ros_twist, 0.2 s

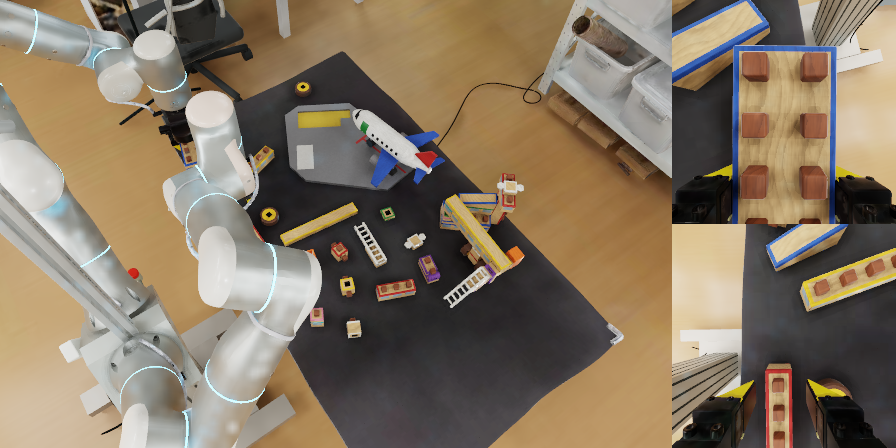R 383 144 74, 0 0 -100, 100 0 0, 46. L 383 449 25, 1 0 -100, -97 26 -1, 63. Camera 181 -611 1260, 28 41 -87, 83 -56 0

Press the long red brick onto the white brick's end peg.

right_twist: {linear: {x: -0.010, y: -0.002, z: -0.122}, angular: {x: 0.02, y: -0.01, z: 0.00}}
right_gripper: {position: 0.047}
left_twist: {linear: {x: 0.000, y: 0.000, z: 0.000}, angular: {x: 0.00, y: 0.00, z: 0.00}}
left_gripper: {position: 0.023}
